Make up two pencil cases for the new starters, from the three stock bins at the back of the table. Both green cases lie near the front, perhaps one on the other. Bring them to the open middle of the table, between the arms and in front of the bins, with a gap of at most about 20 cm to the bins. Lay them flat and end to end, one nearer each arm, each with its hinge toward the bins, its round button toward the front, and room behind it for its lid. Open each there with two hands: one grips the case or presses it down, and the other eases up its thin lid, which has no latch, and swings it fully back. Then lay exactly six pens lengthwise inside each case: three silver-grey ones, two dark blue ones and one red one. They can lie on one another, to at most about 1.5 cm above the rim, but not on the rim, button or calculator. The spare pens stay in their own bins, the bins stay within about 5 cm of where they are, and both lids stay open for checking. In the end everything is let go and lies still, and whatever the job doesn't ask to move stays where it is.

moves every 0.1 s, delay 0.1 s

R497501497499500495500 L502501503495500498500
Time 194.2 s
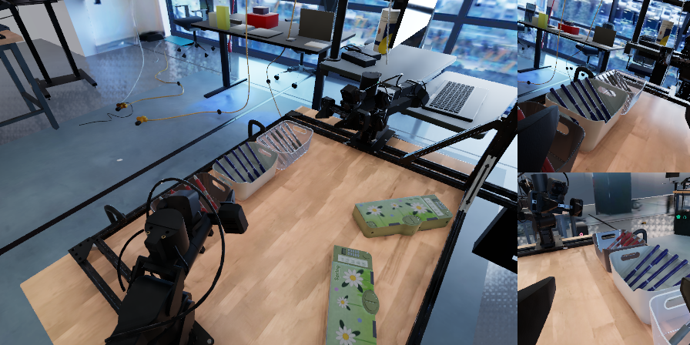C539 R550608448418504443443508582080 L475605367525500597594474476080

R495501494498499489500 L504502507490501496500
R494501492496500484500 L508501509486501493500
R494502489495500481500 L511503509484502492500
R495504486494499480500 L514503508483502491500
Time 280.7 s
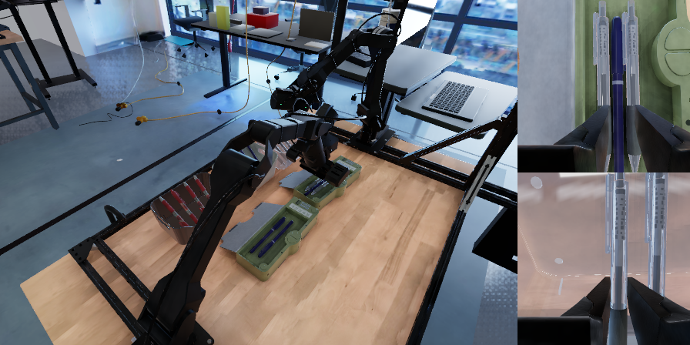C539 R521641477476594524433501426010 L545636420531590531569500428015

R504464501495508501491 L480480484503508505500
R503464500494510502491 L477484483504510505500
R507474492494511502491 L477483482504510505500
R510482485494511502491 L476482481504510505500
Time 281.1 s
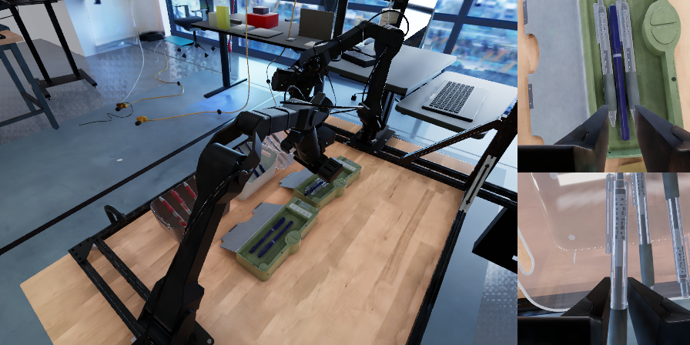C539 R523627477477595521426497433010 L538627414530590531561506421015

R511488483494510501491 L477484482504510505500
R511493480493511501491 L478489483504512506500
R513498476492513501491 L478492483504514507500
R515501473491515502491 L477496483505515508500
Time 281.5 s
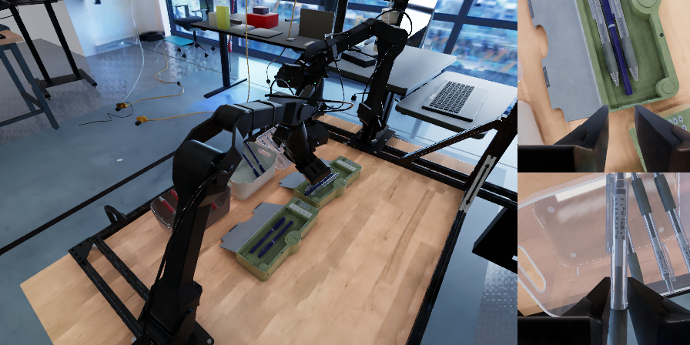C539 R527623470478596517417490446010 L529621407529591531547515413015

R515502475491516501491 L477500484505515508500
R514503475491515501491 L476505494505515508505
R514503474491515501491 L474507504505515507505
R515504473491515500491 L476507514505515507500
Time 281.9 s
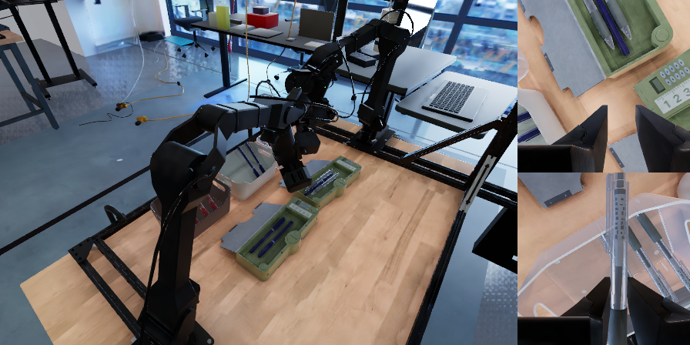C539 R533624458479597510407483469010 L519621404526591532523526406019

R514505474491516500491 L479506518505515507500
R514506475491516500491 L481505521505515508500
R514507475492515500491 L482505522505516508500
R514508474491515499491 L482504523505516508500
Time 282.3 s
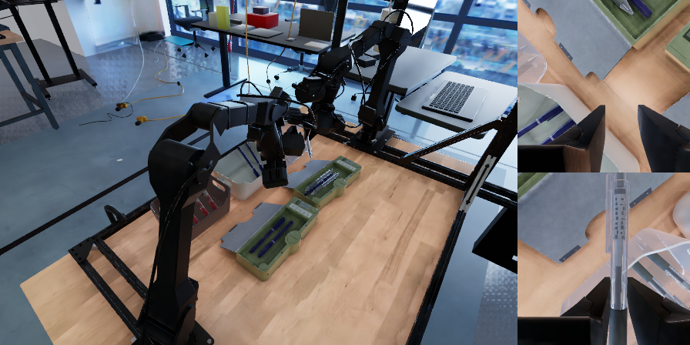C539 R538626449479598505403480489010 L512623411524592532502533405020

R514509475491515499491 L482505523505515508500
R514509475492516499491 L482505522504515508500
R514509475492515498491 L482505523504515507500
R513509476492515498491 L483505522504516507505
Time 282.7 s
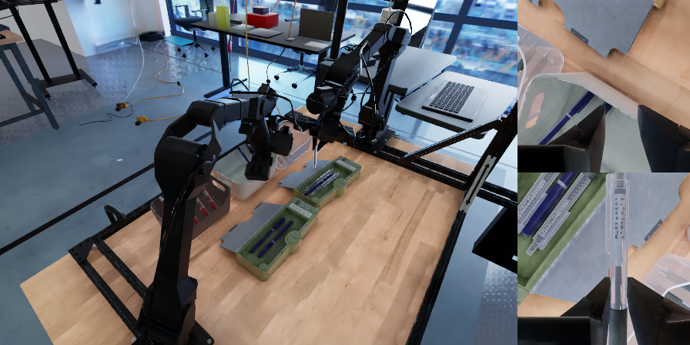C539 R544629439480598499403481512010 L505625420522592533479537410020

R514509477492515498491 L484506521504516508505
R512508479492516498491 L485506518504515508500
R510507481492516497491 L487505516504515508500
R508506484492515497491 L489505514504515508500
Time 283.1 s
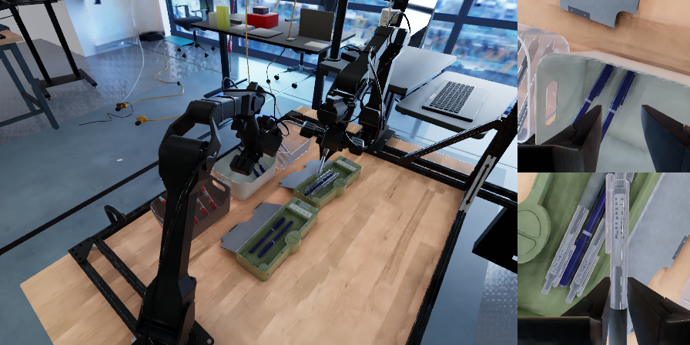C539 R550633429481598492409486538010 L498627428520592533453539420024

R508505487492515497491 L490506512503516508500
R507504489492516497491 L492506510503516508500
R506504490493516497491 L493506509503515508500
R505504491493515497491 L494505507503515508500
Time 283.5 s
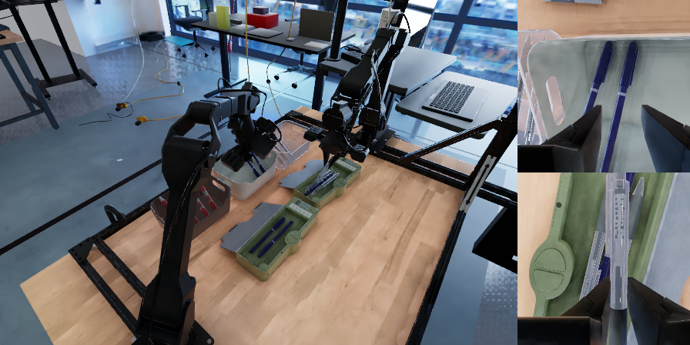C539 R552635425482598487417492556010 L495629432518593533435536433024

R504503493493514497491 L495505506503515508500
R502502496495509497491 L496504504502509505500
R502501496497506498491 L497503503501506503500
R502501496498504499491 L497503503501504502500
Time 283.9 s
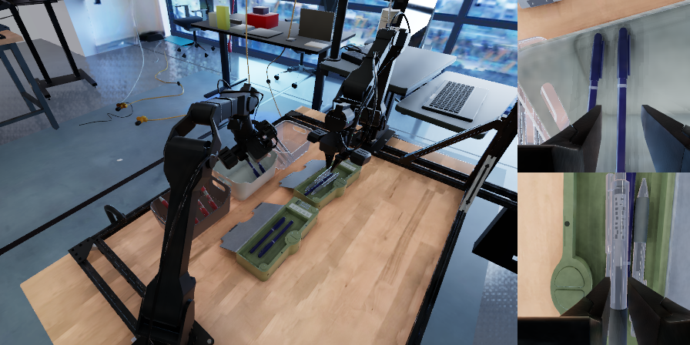C539 R554636422483597483427500569010 L493631434516593533422532447024

R502501497498504499491 L498503502501504502500
R502501497 L498502503
R502502497 L498503503
R502502497 L498503502
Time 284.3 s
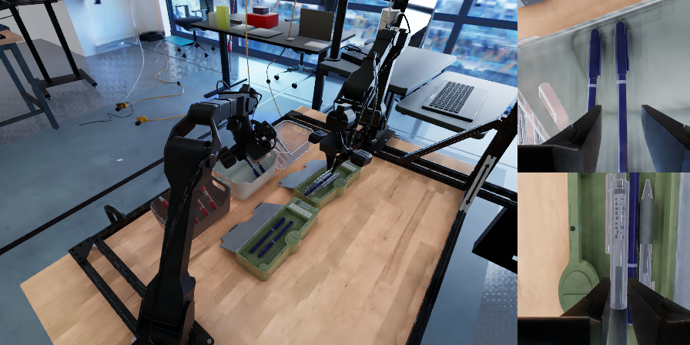C539 R555636421483597481430501572010 L493632435516593534419532450024

R502502497 L497503502
R501501498 L499503501
hold
hold
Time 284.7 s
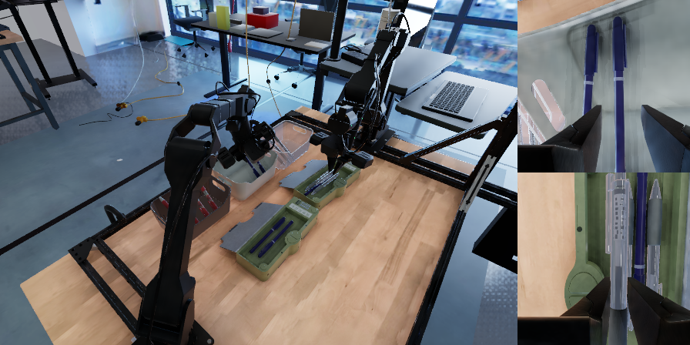C539 R555637420483597481430502572010 L492633436515593533419531450024

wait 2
R500510499 L499509506
R500521500 L498518512
R500520500500499500514 L498520514
R500513500500499500508 L499517512
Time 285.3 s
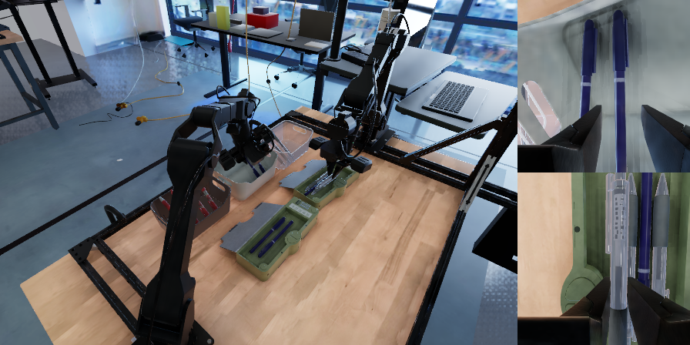C539 R555641419483597481430502572010 L491637439515593533419531450024

R500506500501500500506 L500511508
R500502500 L500506505
R501491501 L499503502500501500476
R501484502 L500502501500501500476
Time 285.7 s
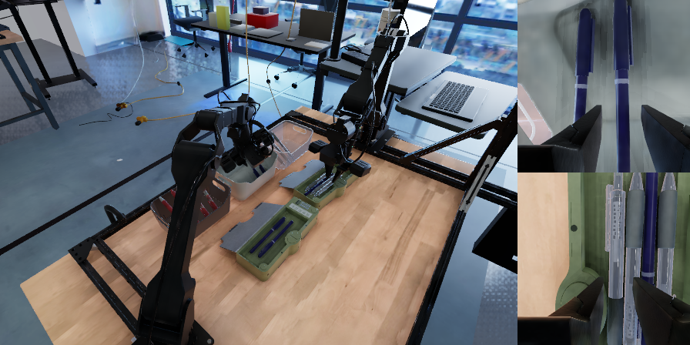C539 R555643419483597482430501571018 L492642442516593533419531450018

R502477501 L500500500500500500488
R502477502 L500499500500500500493
R508474517502494501500 L498487499500500500493
R516474531504487502500 L496474499500500500493
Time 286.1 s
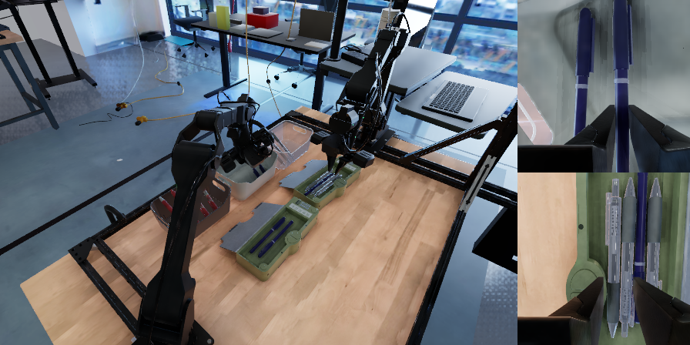C539 R556635421483597482430501571018 L492641442516593533419531451008

R517477534505486502500 L497465497499496498493
R515481531505488501500 L499462496498491496493
R513483527504490501500 L500464495498489495493
R513488526504488501500 L509471488498488493493
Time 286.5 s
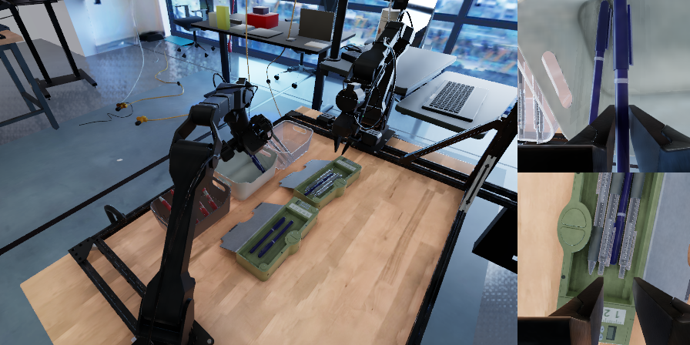C539 R562624434484598485417496556018 L491626441516593533425533442008

R512492525505485501500 L518479482497486492493
R501499524505484501500 L524490480496484492493
R490505523505484501500 L523496480496484492493
R481507520506484501500 L522501481496484492493
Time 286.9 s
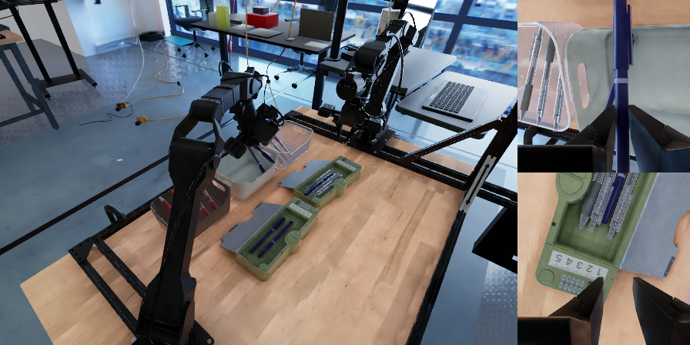C539 R564623443486598488409492540018 L498621435519593533440537429008

R477505517506484501500 L522501482496484492493
R476504515505484501500 L523502483496485492493
R475504514505484501500 L523503484496485492493
R475504514505484501505 L524504485496484492493
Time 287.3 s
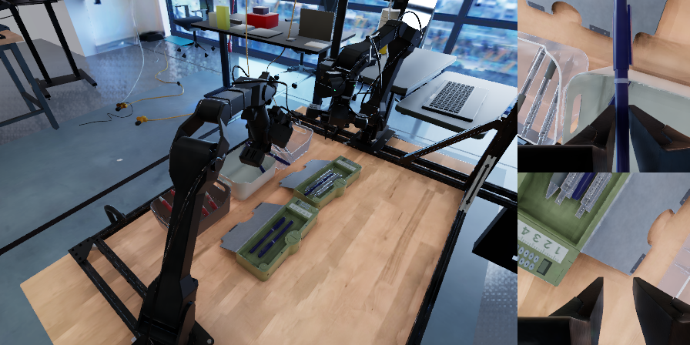C539 R555625450488599491402490518018 L507621428521592532461538416008

R475504514505484501505 L525505487496484492493
R475504514505484500500 L527506490496485492493
R475504514505484500500 L527507492495485492493
R474503514505484500500 L527509495495484492493
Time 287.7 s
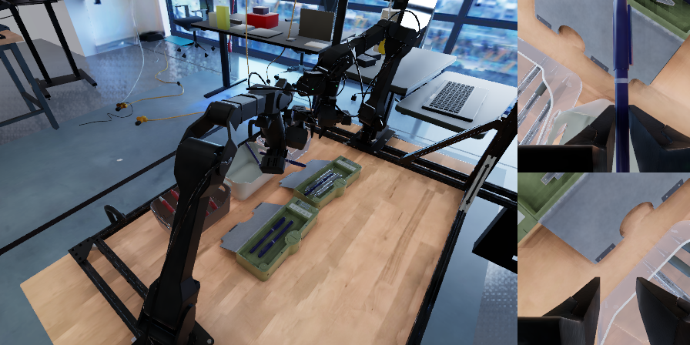C539 R545627456490599495401490495022 L517623423523592532484536408008

R474503514505484500500 L527510497495484493493
R476504513505483500500 L527509499496484493493
R477505513504483500500 L527509500495485492493
R480506511504484499500 L524509500495485492493
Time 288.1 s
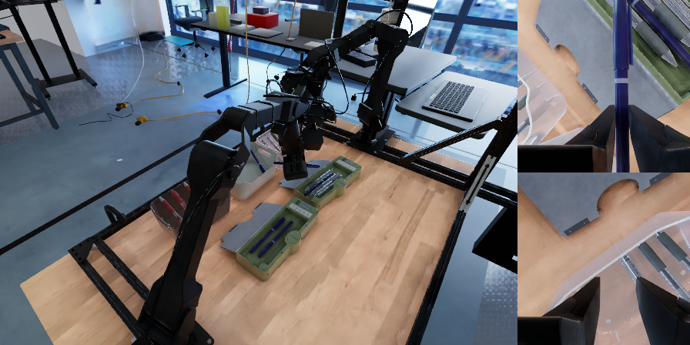C539 R535628461492600498404492472022 L528628422525591532509531405008

R483505510505484499500 L521508500495484492493
R486505507505484499500 L519506500495484492493
R488505507504484499500 L516506500495485493493
R490505507504484499500 L514504501495485493493
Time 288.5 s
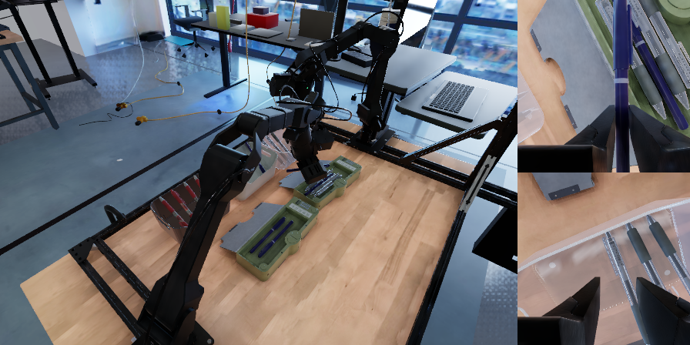C539 R528631464494600501413495451022 L536631422527591532532523408008

R491504505504484499500 L512505500494485493493
R493504503504484499500 L510504500494485492493
R493504504504484499500 L509503499494485492493
R496503503503490499500 L505502500497490495493
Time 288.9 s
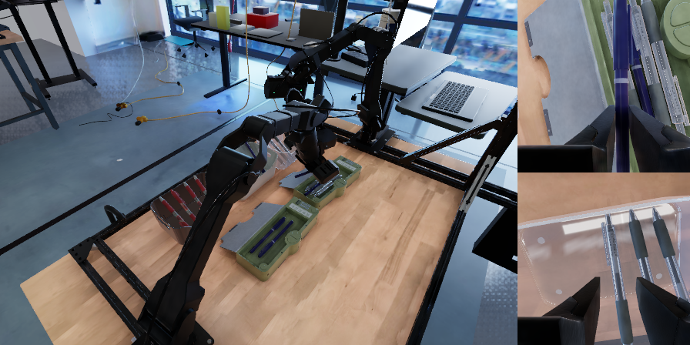C539 R524632466495600505426499433022 L540633422529590531553512416008

R497502502502494499500 L504501500497491496493
R497502501501495499500 L505501500496490495493
R498502501501496500500 L504500500496491496493
R498501502 L503501500497493497493
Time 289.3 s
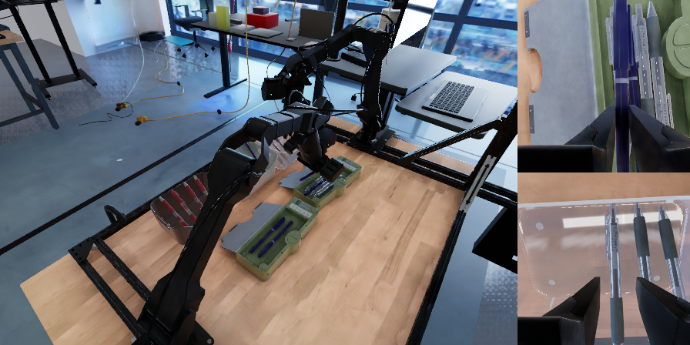C539 R523634467496600506433502426022 L542634422530590531565504424008

R497502502 L503501500498494497493
R497502501 L503502500499496498493
R497502501 L503502500
R498501501 L502501500
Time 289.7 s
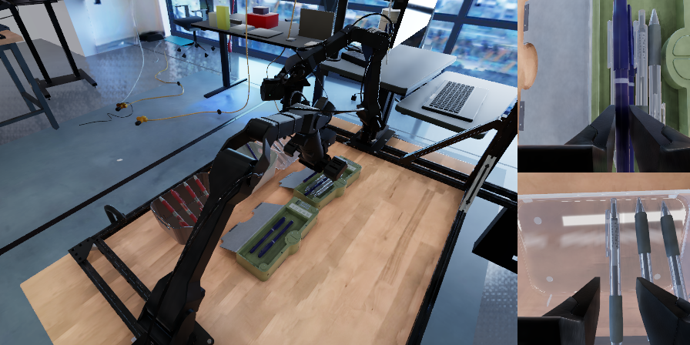C539 R522634468495600507434502425022 L544634422531590531570501429008

L502501500
hold
hold
hold
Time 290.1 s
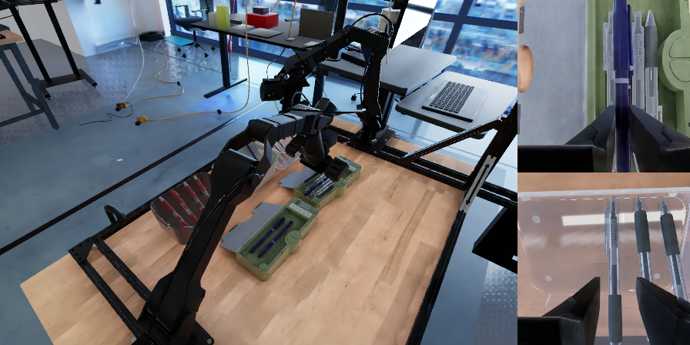C539 R522635468495600507434502425022 L545635422531590531570501428008

hold
R496510504 L500509500
R491520507500498500500 L501519501
R491523508 L500519501499500500514
R492519506 L500514500499500500508
R496513504 L500505499500500500505
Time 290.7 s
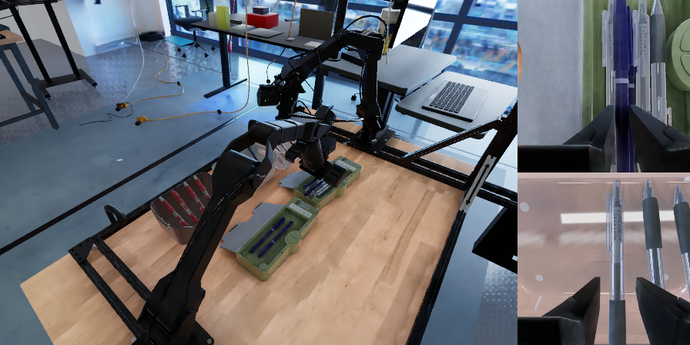C539 R519641470495600507436502424022 L545641422531590531570501428013

R497507502 L500502499
R499503501500500500478 L499491499
R500502501500500499478 L497484498
R500500500500500500489 L497478497
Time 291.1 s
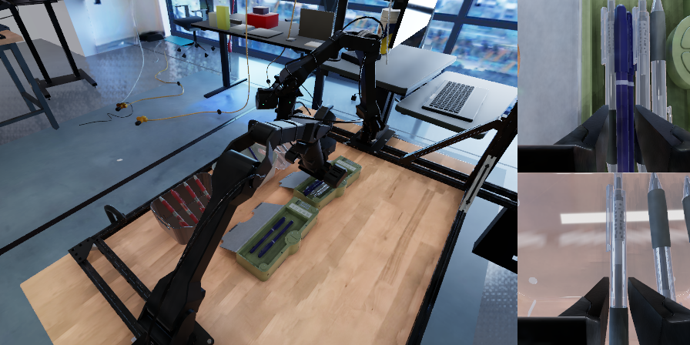C539 R518644471495600507435502424010 L544640421531590531570500428015

R499499499500500500491 L497478498
R500487502500500500491 L482476494501504504500
R501474503500500500491 L467474489503509507500
R502459502498505501491 L456471486503511509500
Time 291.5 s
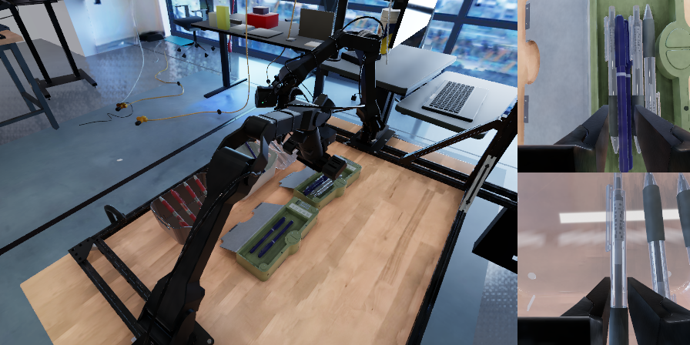C539 R517641472495600507435501424010 L540630419530590530567503426015

R502450499496509502491 L452471486503510509500
R504459486495511502491 L461476488502510509500
R506473475495511502491 L471482491503511509500
R504489481497507501491 L485491495502507506500
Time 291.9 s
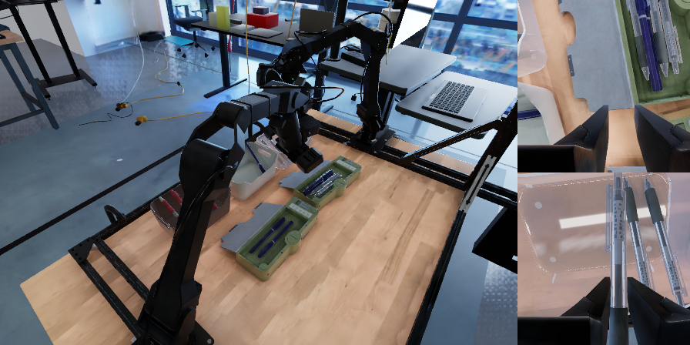C539 R519625469494600503427497432010 L524619415523592530554513417015

R503496482497507501491 L483493495501506506500
R505500477496509501491 L478493493501508507500
R505500470495511502491 L473493491502511508500
R505500470494512502491 L471495492502511509500
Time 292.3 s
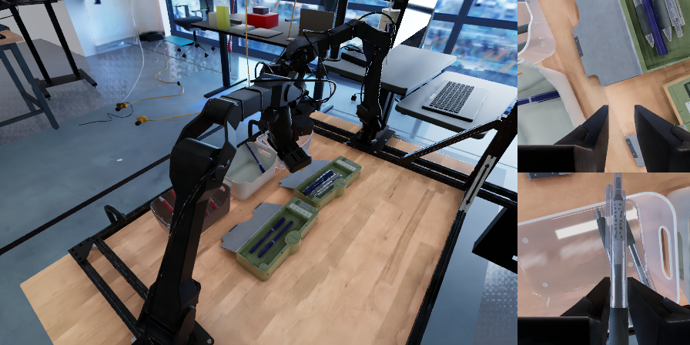C539 R520623458491600499418492444010 L515615412518594530540521411015

R505501470494511501491 L471500492501511509505
R505501471494510501491 L472503491501511509505
R505501471495511501491 L472507491501511509500
R505501471495511501491 L472508492501511509500
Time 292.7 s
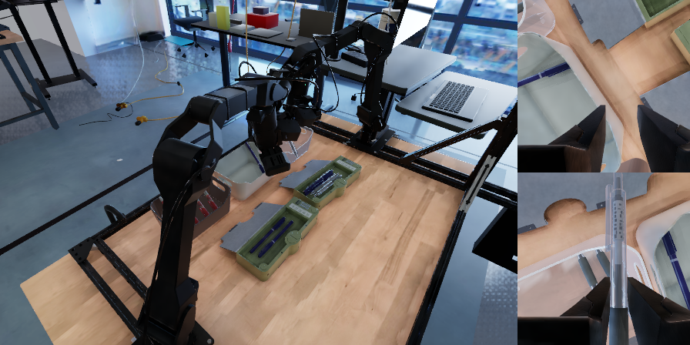C539 R522623448489599494411487455010 L505616409512595528525525406019

R504500471494511501491 L472509492501511509500
R503501471494511500491 L472509491500511509500
R502503470494511500491 L472509492500512509500
R501503470494511500491 L473508492500512508500
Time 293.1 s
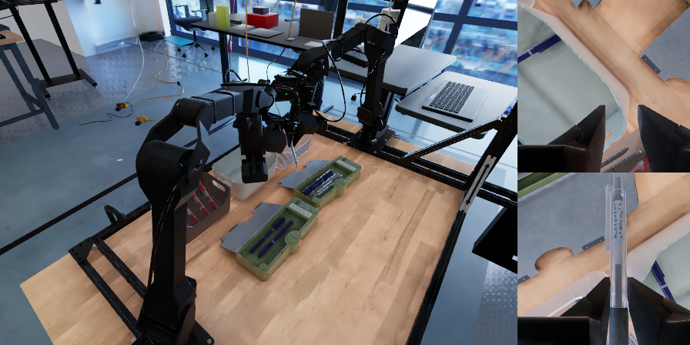C539 R524624436486598489406484470010 L494619406505596528507527404019

R499503471494511500491 L473509492500511508500
R498502471494511500491 L473509492500511509500
R496504471494511500491 L472509492499511509505
R495504470494511500491 L472509492499511509505
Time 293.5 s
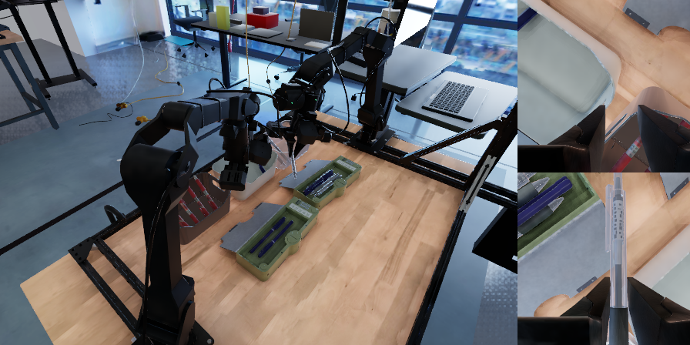C539 R523626425484597485403482487010 L484622402499596527488526404020

R494505471494511500491 L472509491499511508500
R493504472493511500491 L472510492499511509500
R493504472493511499491 L475508493498511509500
R493504472494510499491 L477509493498511509500
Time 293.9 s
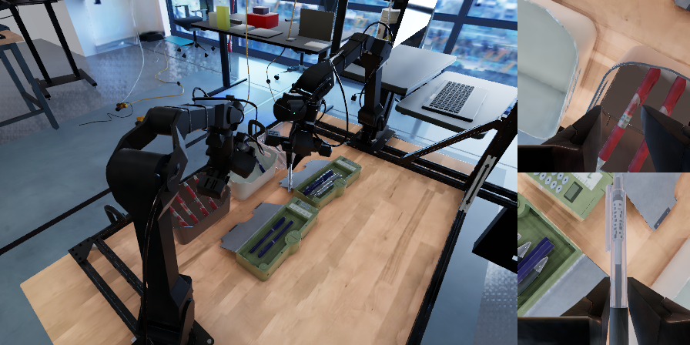C539 R520628412480596479402481506010 L471626399491596525468521408024

R493504472494510499491 L481508494498512508500
R494504471493510499491 L483508495498511508500
R493505471493511499491 L486506496498511508500
R493505471493511499491 L488506496497511508500
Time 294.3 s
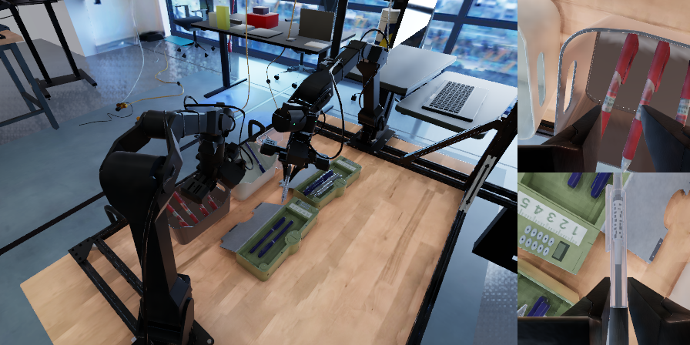C539 R518630402478594475403483519010 L466629397486596524453515413024

R493504472493510498491 L490505497497511508500
R494503472493510498491 L491505497497511508500
R493504473494510499491 L492505497497511509500
R494504473493510498491 L493504498497511509500
